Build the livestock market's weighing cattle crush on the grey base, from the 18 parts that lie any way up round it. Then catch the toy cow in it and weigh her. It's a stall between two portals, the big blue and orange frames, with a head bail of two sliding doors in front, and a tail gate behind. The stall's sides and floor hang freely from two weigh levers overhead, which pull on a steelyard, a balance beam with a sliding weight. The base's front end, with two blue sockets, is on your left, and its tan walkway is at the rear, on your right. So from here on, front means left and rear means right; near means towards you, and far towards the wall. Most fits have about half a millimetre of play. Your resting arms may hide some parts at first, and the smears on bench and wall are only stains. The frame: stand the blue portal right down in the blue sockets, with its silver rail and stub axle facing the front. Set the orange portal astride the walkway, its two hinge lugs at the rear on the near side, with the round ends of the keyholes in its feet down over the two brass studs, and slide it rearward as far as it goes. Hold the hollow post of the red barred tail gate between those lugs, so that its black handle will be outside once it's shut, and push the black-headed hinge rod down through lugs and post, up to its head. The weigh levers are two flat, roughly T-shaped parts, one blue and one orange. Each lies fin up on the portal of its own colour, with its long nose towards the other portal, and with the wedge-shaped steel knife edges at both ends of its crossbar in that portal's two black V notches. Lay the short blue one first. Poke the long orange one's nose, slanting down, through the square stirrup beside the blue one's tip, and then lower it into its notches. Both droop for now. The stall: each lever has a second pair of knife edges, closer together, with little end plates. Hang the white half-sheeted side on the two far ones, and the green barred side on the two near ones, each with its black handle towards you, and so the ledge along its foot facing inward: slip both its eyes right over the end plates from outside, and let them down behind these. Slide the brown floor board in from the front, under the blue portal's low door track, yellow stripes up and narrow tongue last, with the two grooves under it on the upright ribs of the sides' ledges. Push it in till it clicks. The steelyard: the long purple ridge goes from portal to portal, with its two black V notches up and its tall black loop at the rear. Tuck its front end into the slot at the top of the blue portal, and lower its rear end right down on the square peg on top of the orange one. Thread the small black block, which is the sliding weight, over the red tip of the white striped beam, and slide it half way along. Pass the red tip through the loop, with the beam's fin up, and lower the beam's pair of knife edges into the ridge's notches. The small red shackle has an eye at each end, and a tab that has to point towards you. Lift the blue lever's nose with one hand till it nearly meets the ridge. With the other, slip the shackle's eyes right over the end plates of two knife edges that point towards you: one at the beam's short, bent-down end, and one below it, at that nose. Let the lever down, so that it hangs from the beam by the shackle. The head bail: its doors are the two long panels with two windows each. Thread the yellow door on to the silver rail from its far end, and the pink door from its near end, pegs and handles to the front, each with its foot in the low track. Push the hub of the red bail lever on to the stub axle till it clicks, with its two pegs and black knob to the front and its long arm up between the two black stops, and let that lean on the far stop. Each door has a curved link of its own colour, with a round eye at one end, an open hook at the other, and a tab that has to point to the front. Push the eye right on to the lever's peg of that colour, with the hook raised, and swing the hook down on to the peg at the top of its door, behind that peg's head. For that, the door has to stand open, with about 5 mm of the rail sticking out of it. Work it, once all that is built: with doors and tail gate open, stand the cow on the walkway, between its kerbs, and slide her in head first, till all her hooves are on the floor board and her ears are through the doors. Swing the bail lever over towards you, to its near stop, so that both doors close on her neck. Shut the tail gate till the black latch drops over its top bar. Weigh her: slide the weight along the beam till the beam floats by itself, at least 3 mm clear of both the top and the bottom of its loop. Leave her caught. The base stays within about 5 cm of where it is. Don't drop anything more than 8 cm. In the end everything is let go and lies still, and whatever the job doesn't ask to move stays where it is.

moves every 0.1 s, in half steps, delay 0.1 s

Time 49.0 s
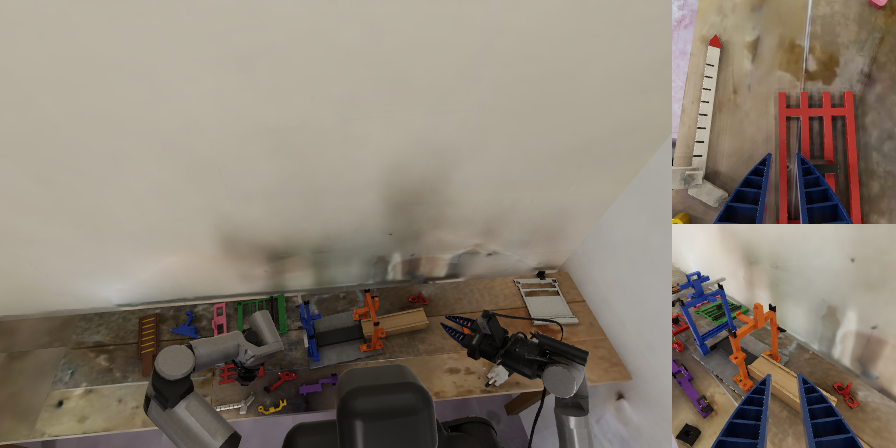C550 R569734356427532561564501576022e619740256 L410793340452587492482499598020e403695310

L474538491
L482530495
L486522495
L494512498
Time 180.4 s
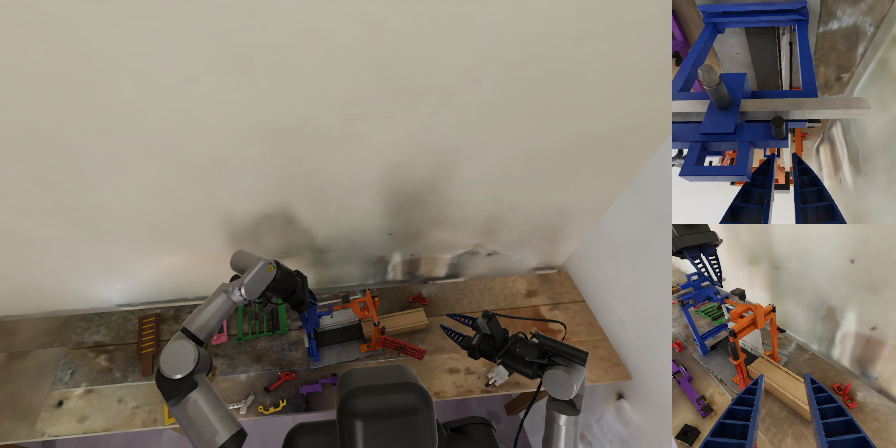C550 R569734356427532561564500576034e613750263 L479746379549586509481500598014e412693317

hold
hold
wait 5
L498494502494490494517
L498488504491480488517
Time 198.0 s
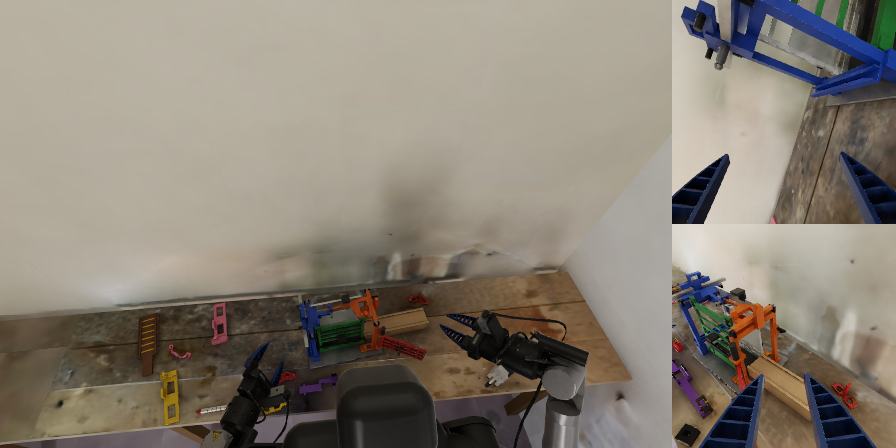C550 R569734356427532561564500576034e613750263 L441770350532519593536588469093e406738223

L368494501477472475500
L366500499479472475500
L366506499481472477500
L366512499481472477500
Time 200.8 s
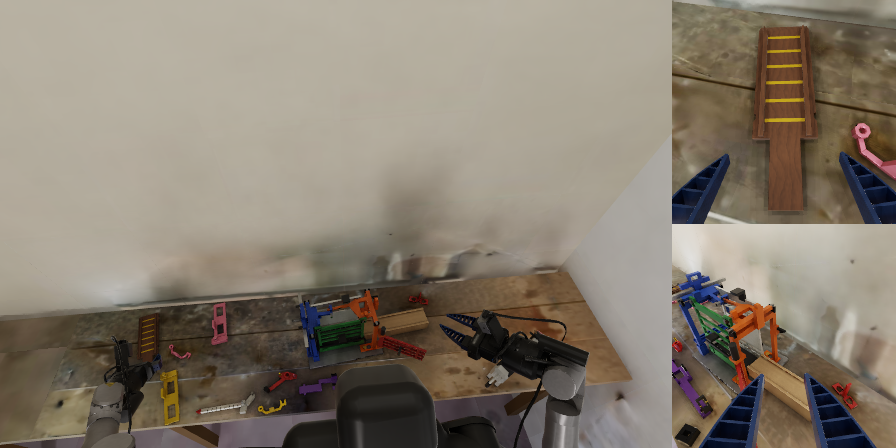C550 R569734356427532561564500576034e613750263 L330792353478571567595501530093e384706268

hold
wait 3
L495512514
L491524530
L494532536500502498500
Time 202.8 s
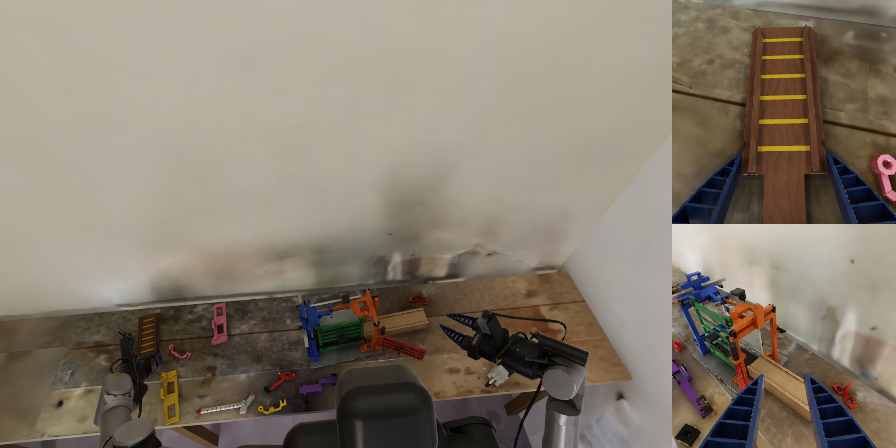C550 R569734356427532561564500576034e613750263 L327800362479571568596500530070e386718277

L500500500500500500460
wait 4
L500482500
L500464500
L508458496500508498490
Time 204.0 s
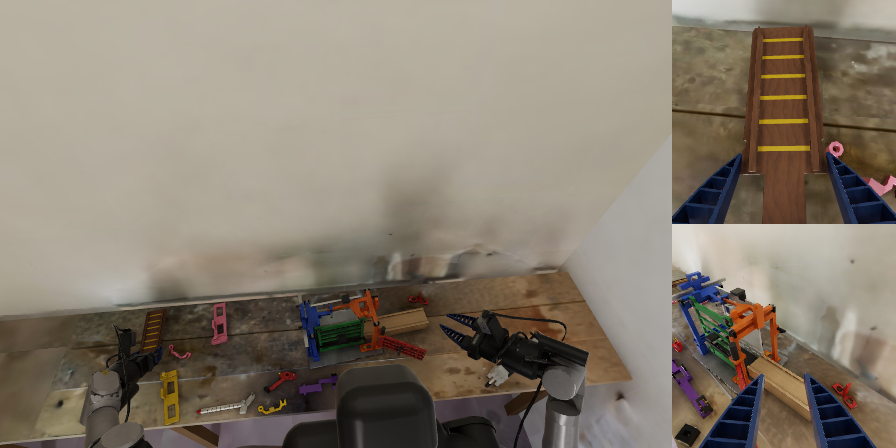C550 R569734356427532561564500576034e613750263 L336789361495572569599495513070e385710274

L613452490501556486490
L625464490505560488490
L627476490507562488490
L629494490506562492490
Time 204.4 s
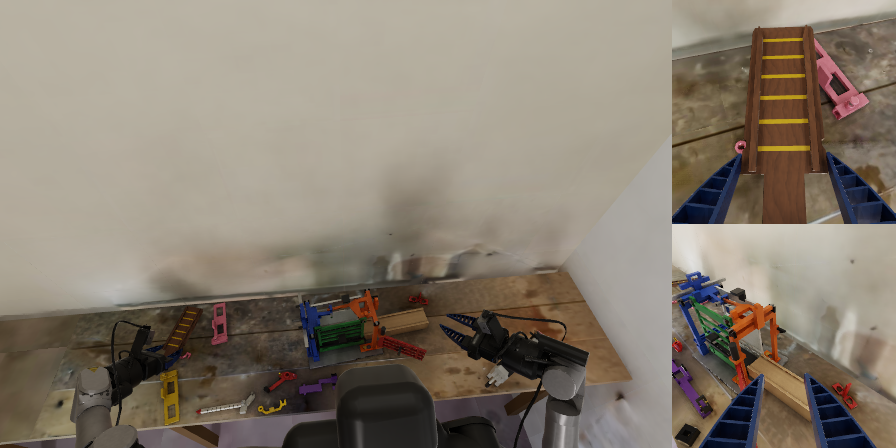C550 R569734356427532561564500576034e613750263 L361781358530571564594486470070e384707273

L626504496510562495490
L630516501510564497490
L626526504512562501490
L624534510514562505490
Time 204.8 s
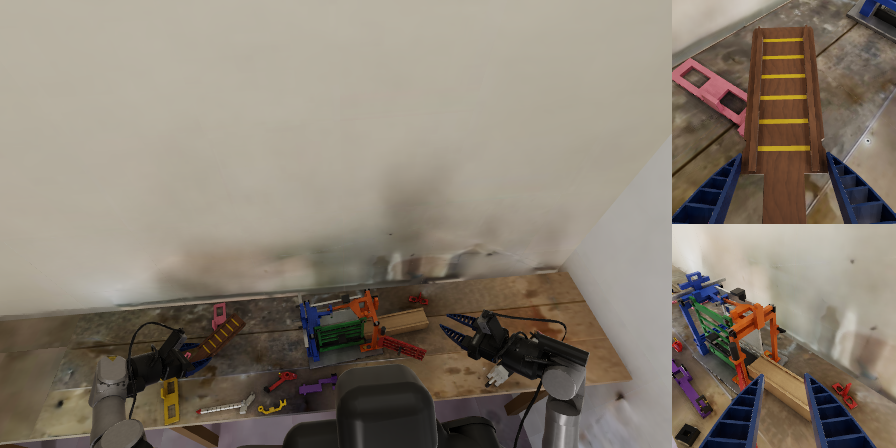C550 R569734356427532561564500576034e613750263 L387783356558567546570488430070e386713277

L625540514512564507490
L623534518510558508490
L619524522509552510490
L593512517506538508490
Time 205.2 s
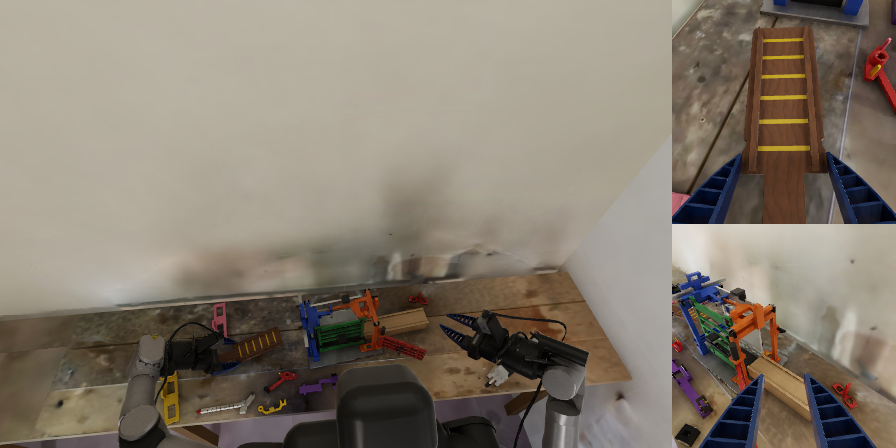C550 R569734356427532561564500576034e613750263 L412792358569569523534497406070e389719286

L572502512504524506490e511490529
L536498506502512504490e503486514
L510498501
hold
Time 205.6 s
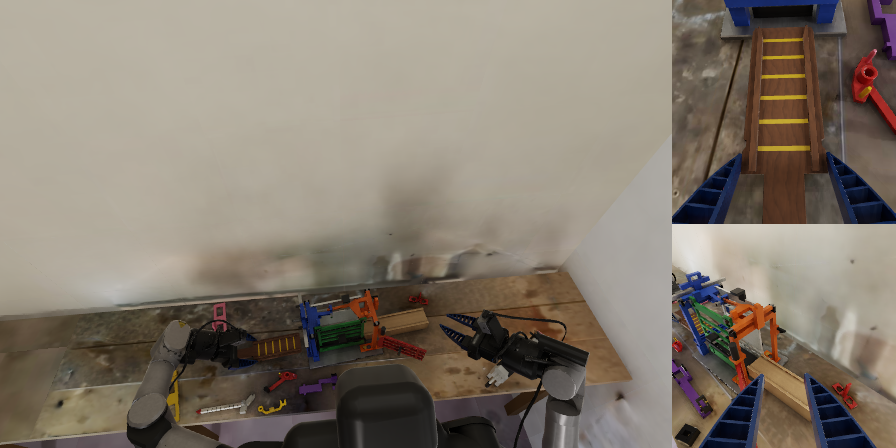C550 R569734356427532561564500576034e613750263 L423793359569571513519500402070e391719291

hold
hold
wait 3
L520500503
L538500508
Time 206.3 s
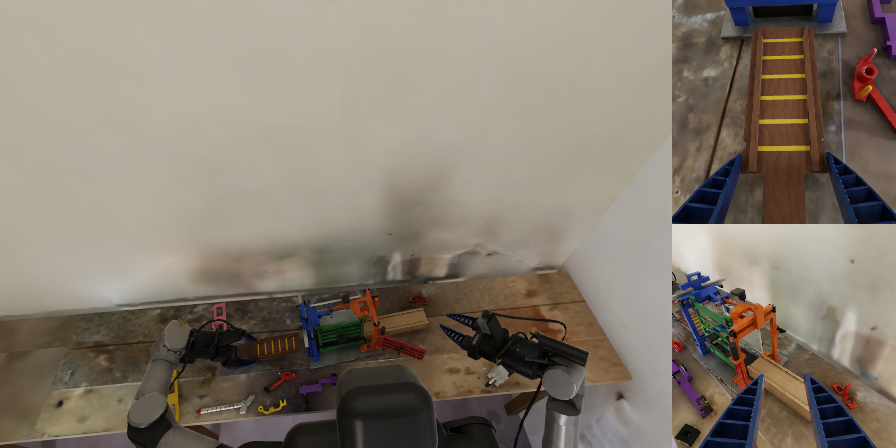C550 R569734356427532561564500576034e613750263 L424793360569571513519500402070e391719292

L546498508
L548498508
L548498508
L544498506
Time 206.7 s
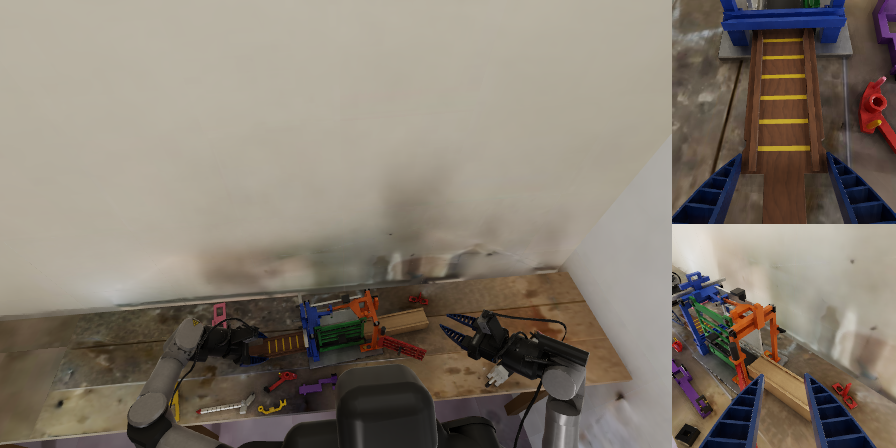C550 R569734356427532561564500576034e613750263 L433793362569571513519500402070e391718292

L526500503
L508500500
hold
hold
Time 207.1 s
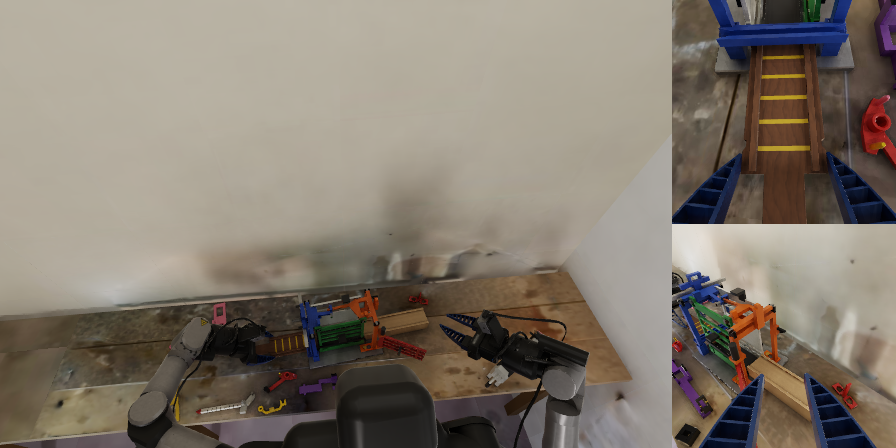C550 R569734356427532561564500576034e613750263 L438793362569571513518500402070e391718292

L504500502
L506500502
L508500502
L510500501
L510500501
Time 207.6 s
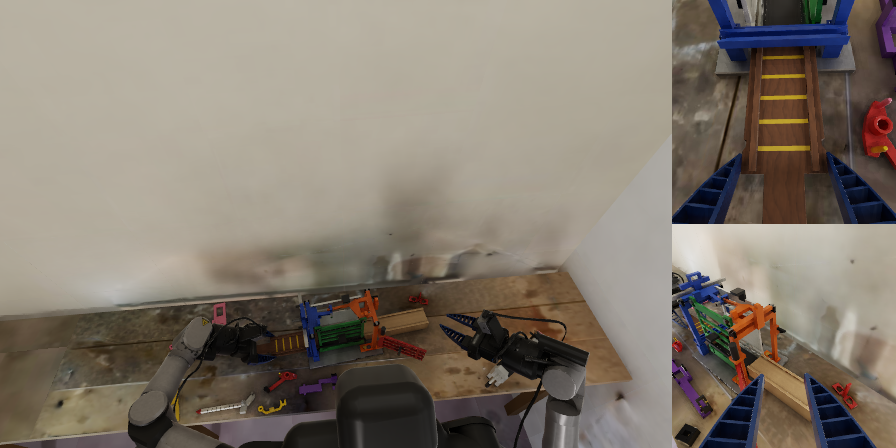C550 R569734356427532561564500576034e613750263 L439793362569571513519500402070e392718292

L508500500
L508500502
L508500502
L508500502
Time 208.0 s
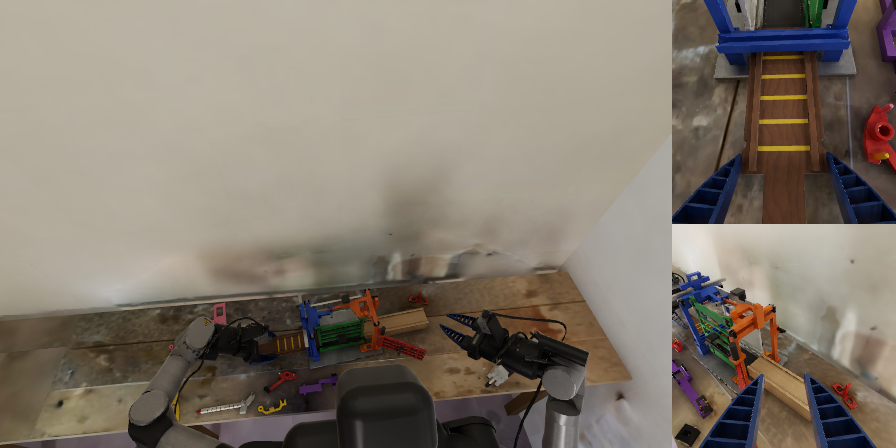C550 R569734356427532561564500576034e613750263 L440793363569571513519500402070e392718293

L508500500
L510500501
L508500500
L508500502
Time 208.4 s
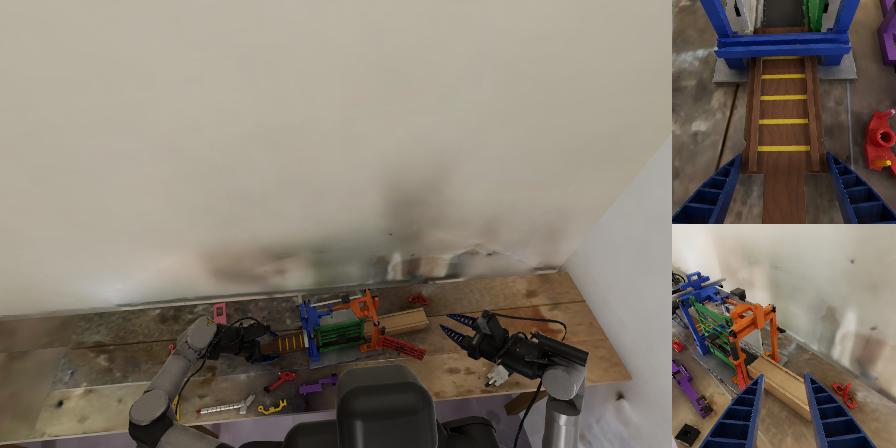C550 R569734356427532561564500576034e613750263 L442793363569571513519500402070e392718293

L508500502
L508500500
L508500500
L508500502
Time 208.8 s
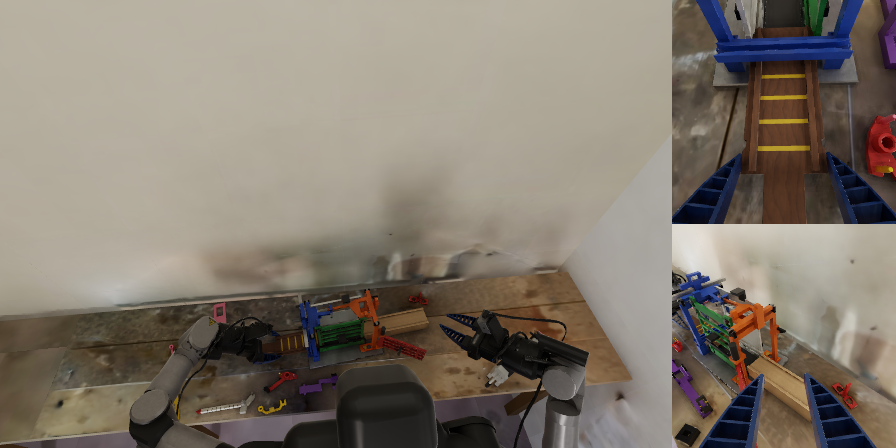C550 R569734356427532561564500576034e613750263 L443793363569571513519500402070e392719293

L510500502
L510500501
L510500501
L508500500
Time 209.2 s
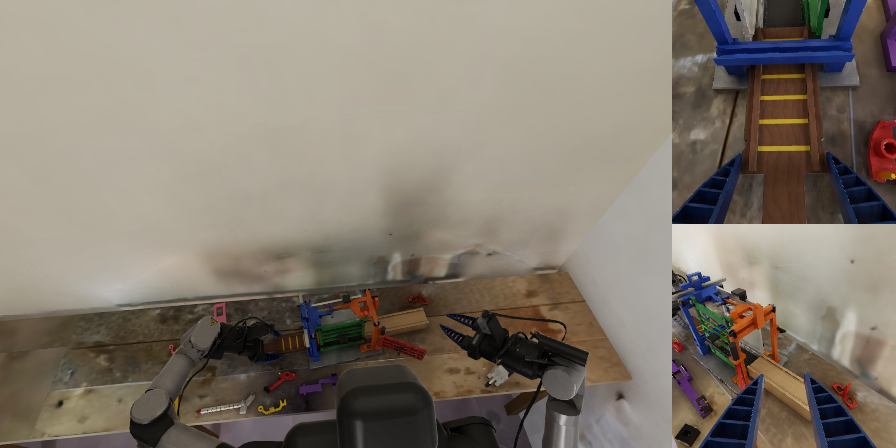C550 R569734356427532561564500576034e613750263 L444793364569571513519500402070e392719293

L506500500
L506500500
L506500500
L504500500
L504500500
L504500500
L504500500
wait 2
L512498501
L522498503
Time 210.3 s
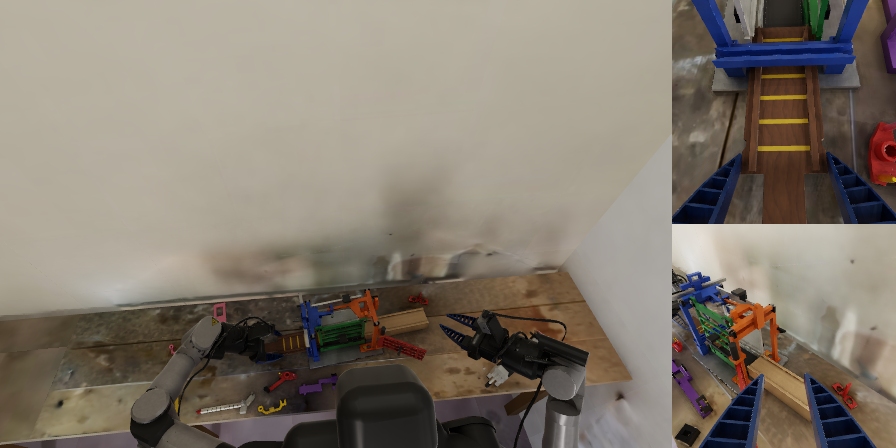C550 R569734356427532561564500576034e613750263 L445793364569571513519500402070e392719294

L526498503
L524498505
L524498505
L526498505
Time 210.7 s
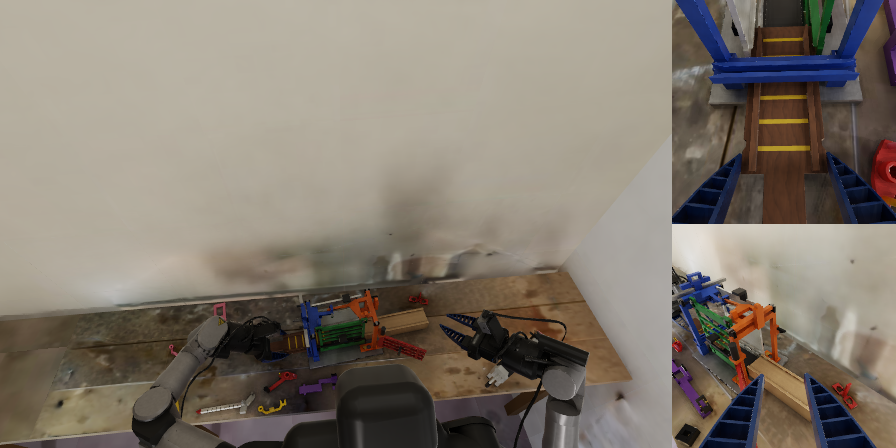C550 R569734356427532561564500576034e613750263 L449793365569571513519500402070e393719295

L526498503
L526496503
L516498503
L506498502
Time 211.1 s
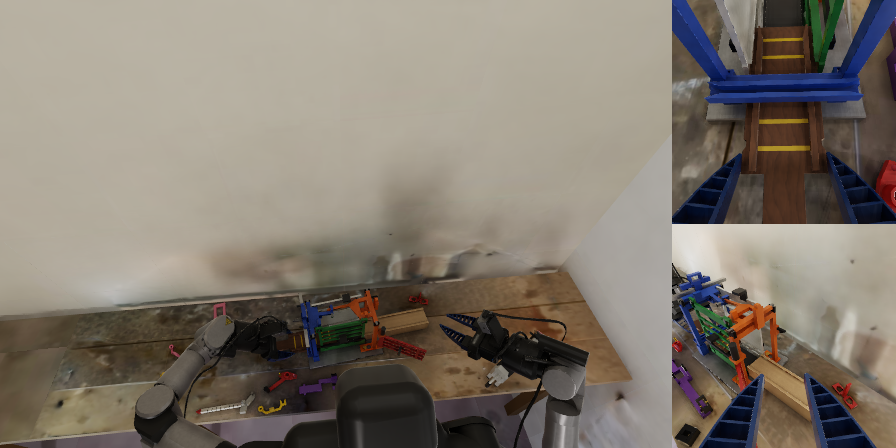C550 R569734356427532561564500576034e613750263 L454793365569571513519500402070e394719296

hold
hold
L500498500500498500514
L500498500500498500508
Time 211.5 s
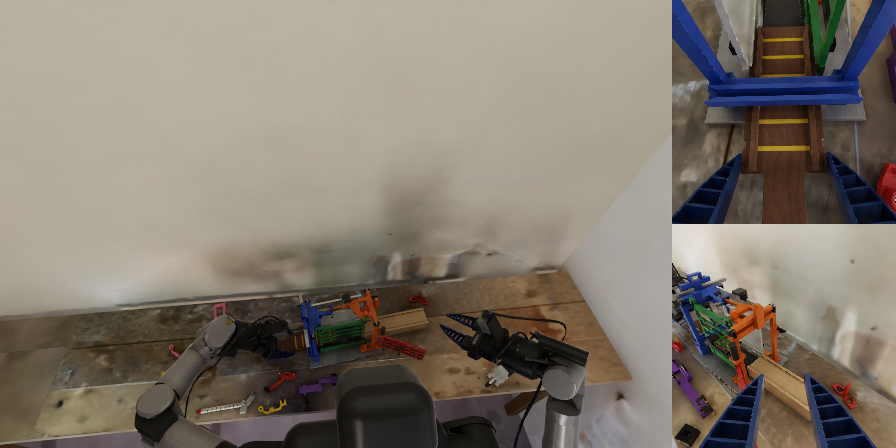C550 R569734356427532561564500576034e613750263 L455793365569571513519500402071e394719296

L500498500500500500505
L494500502
L496500502
hold
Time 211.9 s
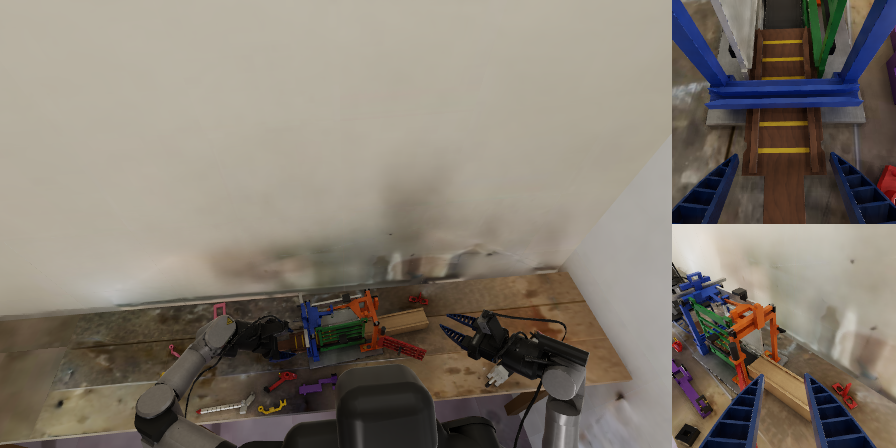C550 R569734356427532561564500576034e613750263 L455793365569571513519500402077e394719296

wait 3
L494496498
L488490497
L484484497
L480480495
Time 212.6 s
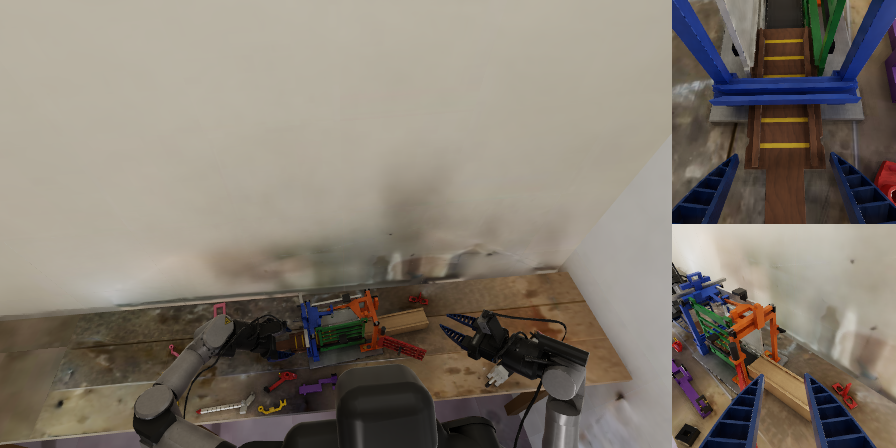C550 R569734356427532561564500576034e613750263 L453791365569571513519500402077e393718295

L486488497
L496496498
hold
hold
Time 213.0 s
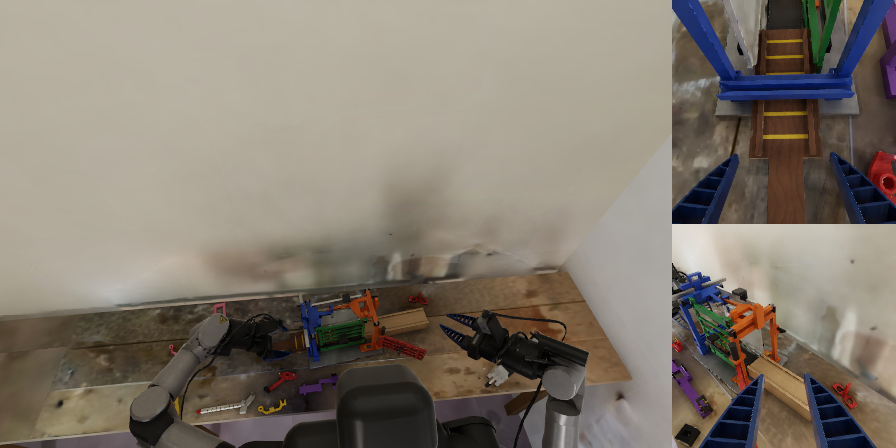C550 R569734356427532561564500576034e613750263 L451789365569571514519500402077e392717295

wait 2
L484488495496500494466
L468472492493502488466
L440476493495500484480
L424482492497500482500
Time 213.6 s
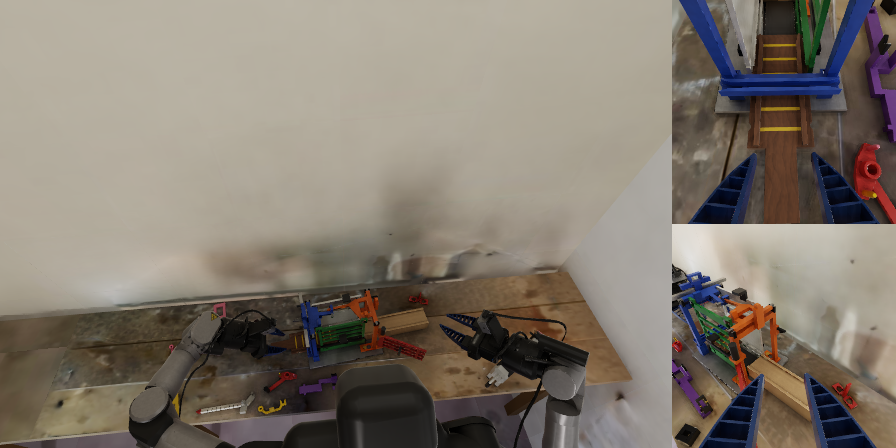C550 R569734356427532561564500576034e613750263 L447785363574567510517496402045e392717294

L430496490499498482500
L446498495505496482500
L464516490507496482500
L479530489509496482500
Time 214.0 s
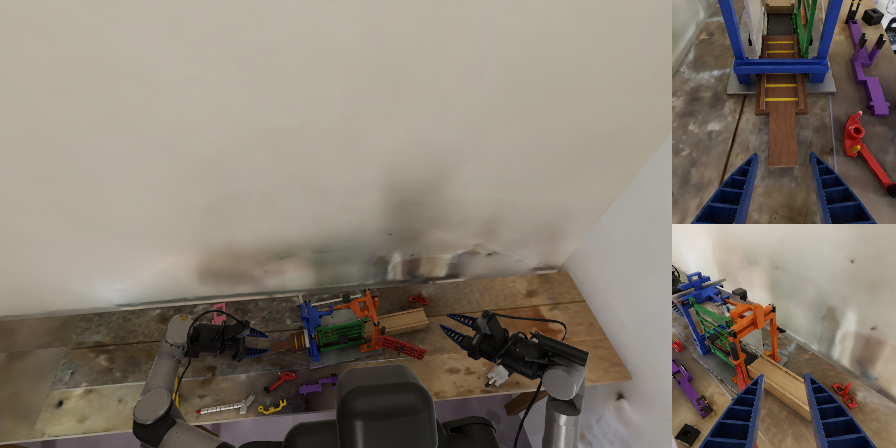C550 R569734356427532561564500576034e613750263 L434783361582556512517496401044e394722295

L498534496507496486500
L508530508504498492500
L525526511
L540526510e504504504
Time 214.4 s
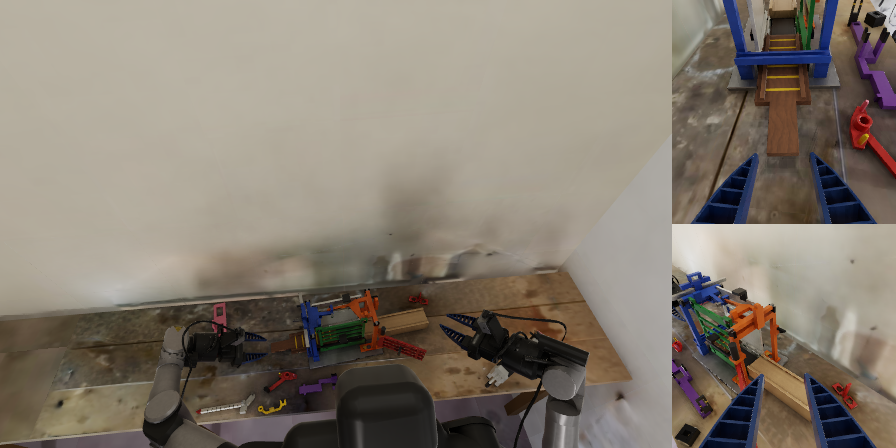C550 R569734356427532561564500576034e613750263 L434789361586549516518500402044e396728295

L528516503e500496502
L508506498
hold
hold
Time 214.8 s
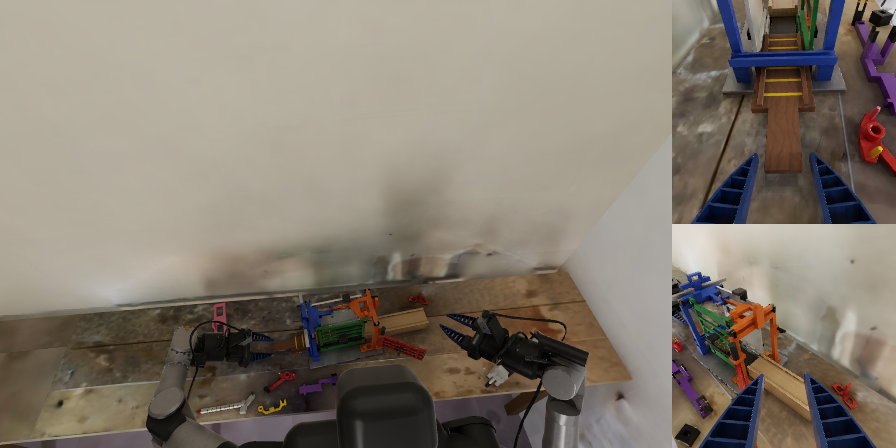C550 R569734356427532561564500576034e613750263 L438792362586548515518499402044e397729296

hold
L514506505
L528512507500500502500
L534516504
L530518502
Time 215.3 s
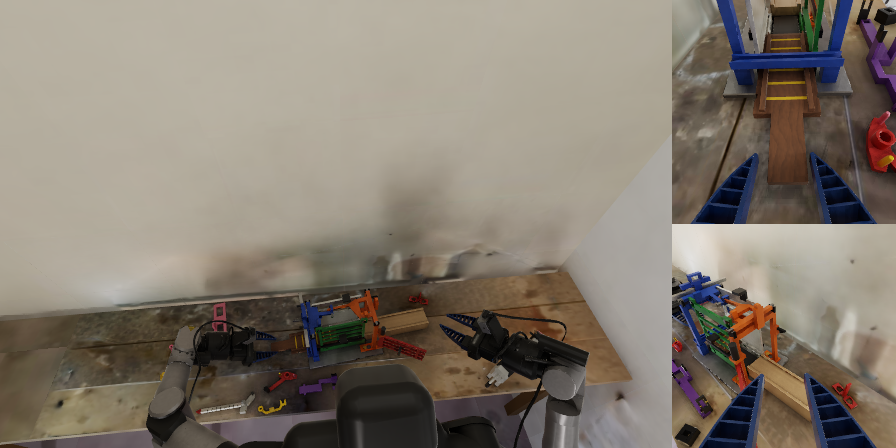C550 R569734356427532561564500576034e613750263 L441793364586549516519500402044e397729296

L522516499
L518512499
L510508499
L506506496
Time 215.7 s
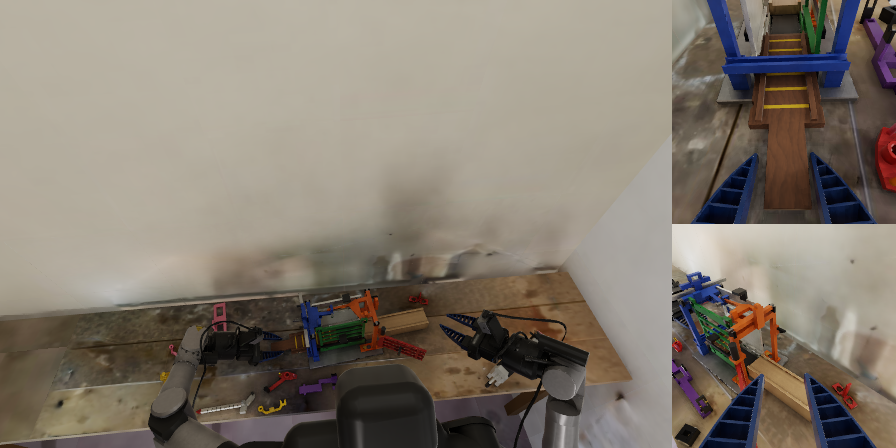C550 R569734356427532561564500576034e613750263 L445795364586549516518500402044e398730297

L502504496
L500504498
L500504498
L500504498
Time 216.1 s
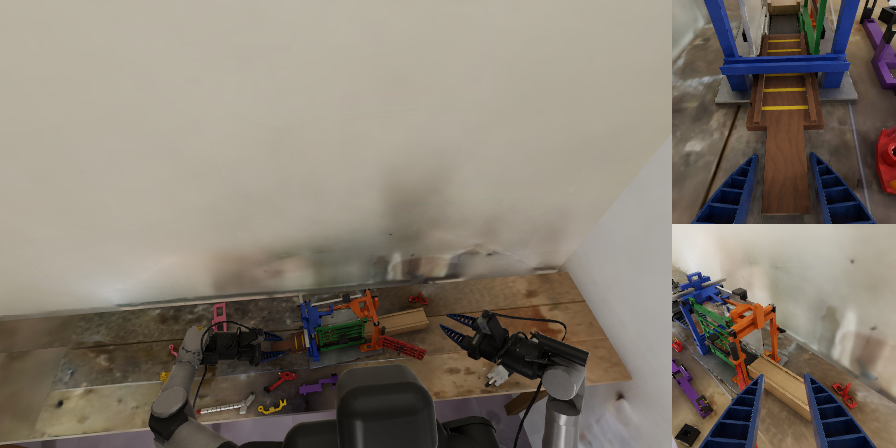C550 R569734356427532561564500576034e613750263 L445796364586549516518500402044e398730297

hold
hold
L500502500498500500460
L500500500498500500460
L500498500500500500469
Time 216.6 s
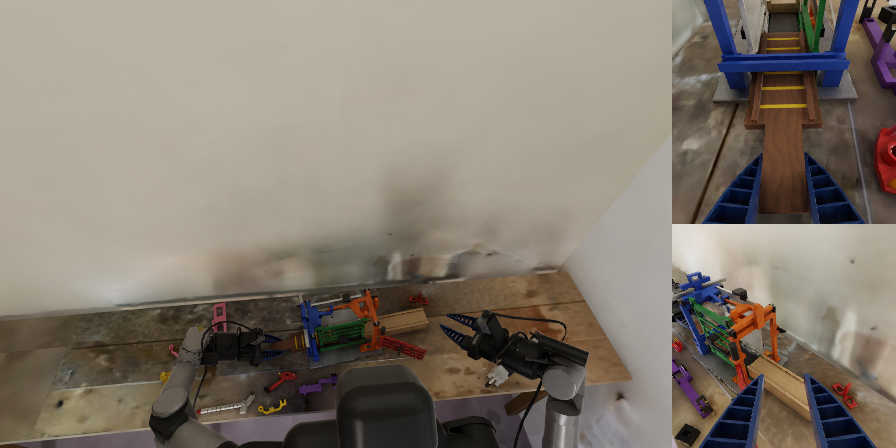C550 R569734356427532561564500576034e613750263 L445796364586549515518499402032e398731297

L500498500500500500469
L500498500500500500468
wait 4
L502498502
L504496502500500502490
L506496502
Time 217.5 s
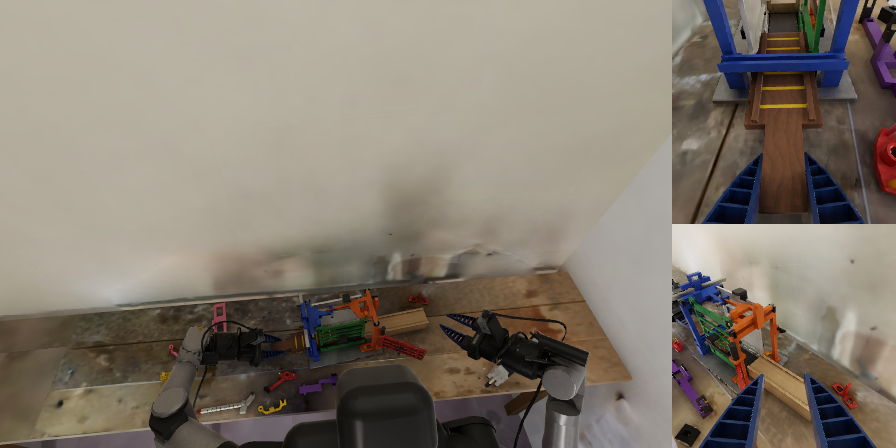C550 R569734356427532561564500576034e613750263 L446796364585550515518499402032e398730297

L508494502502500502490
L510494502502500504490
L508496502
L510500502
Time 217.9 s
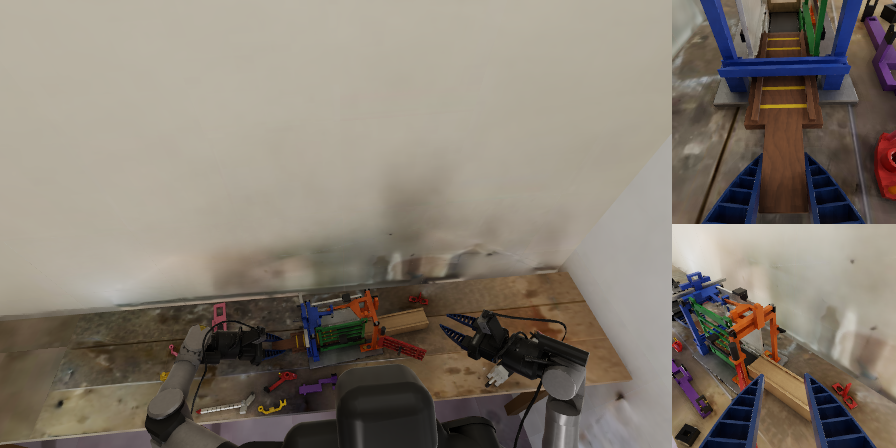C550 R569734356427532561564500576034e613750263 L446795364584552516518500402032e396728296

L512500503
L514498503
L512498503
L512498503
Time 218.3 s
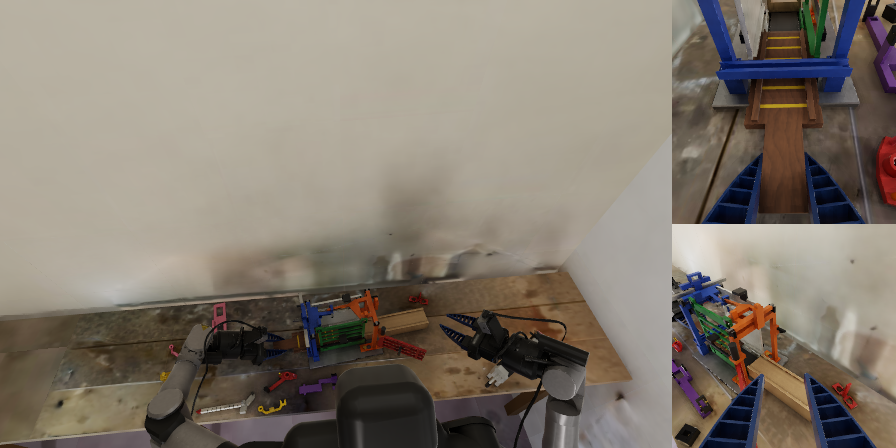C550 R569734356427532561564500576034e613750263 L448795364584552516519500402032e396728296

L514498503
L514498503
L512498503
L512498503
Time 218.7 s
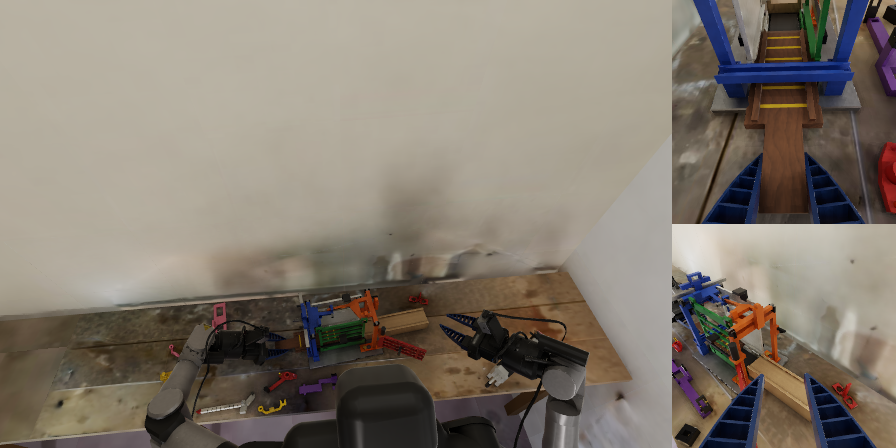C550 R569734356427532561564500576034e613750263 L449795364584552516519500402032e396728296

L510498502
L512498503
L514498503
L514498503
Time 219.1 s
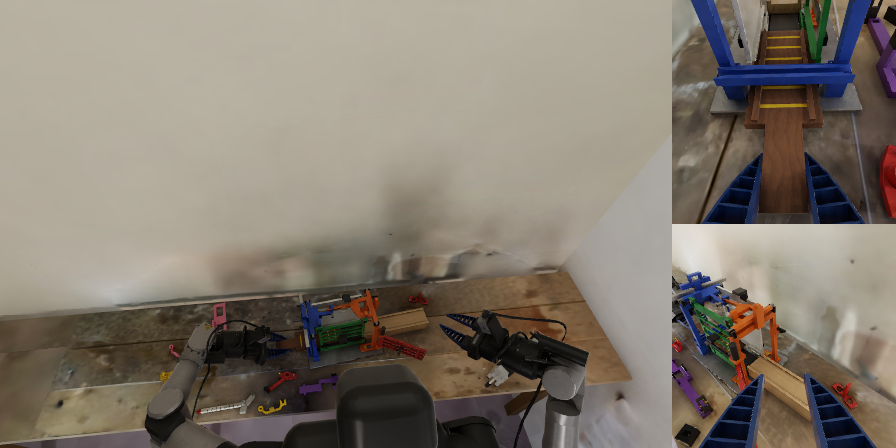C550 R569734356427532561564500576034e613750263 L450795365584552516519500402032e396728296

L514498503
L516498503
L514498503
L514498503
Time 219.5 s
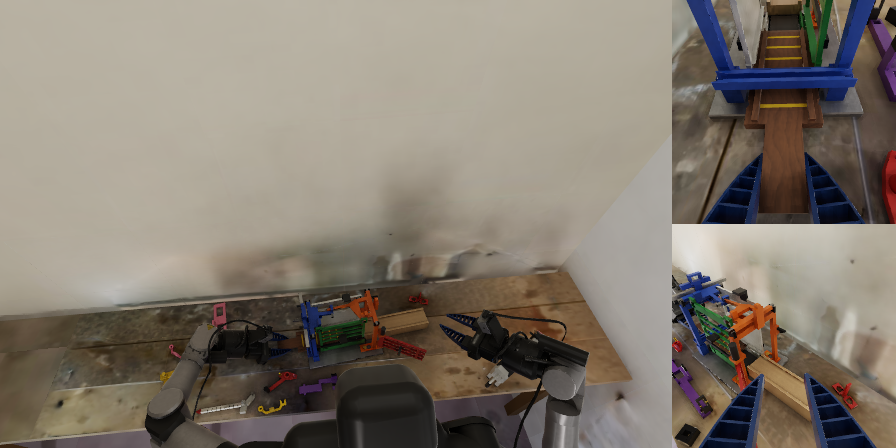C550 R569734356427532561564500576034e613750263 L451795365584552516519500402032e396728296

L514498503
L516498503
L514498503
L514498503
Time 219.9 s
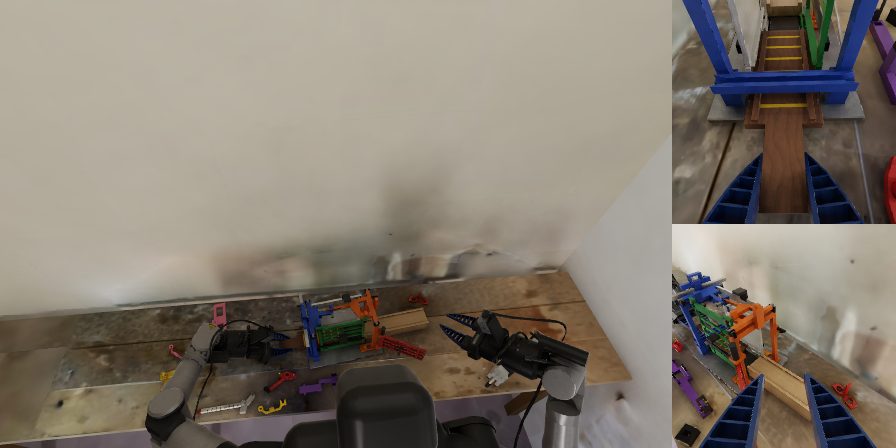C550 R569734356427532561564500576034e613750263 L453795365584552516519500402032e396728296

L512498503
L514498503
L514498503
L516498503
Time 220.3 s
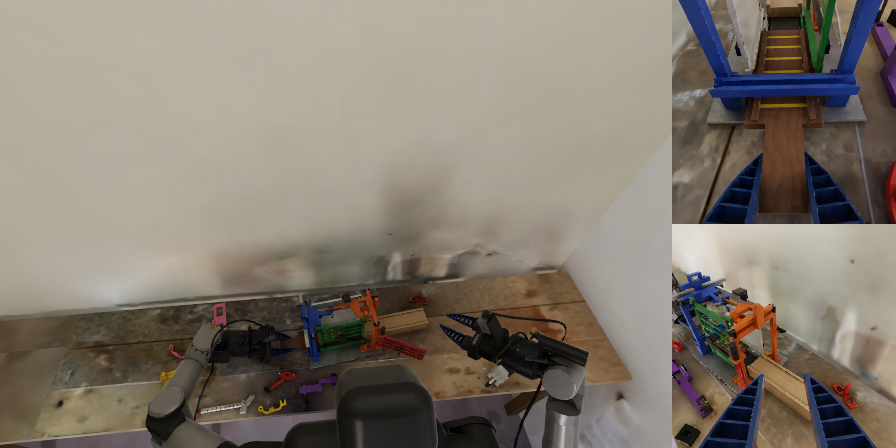C550 R569734356427532561564500576034e613750263 L454796365584552516519500402032e397728296

L514498503
L514498503
L512496503
L512498503
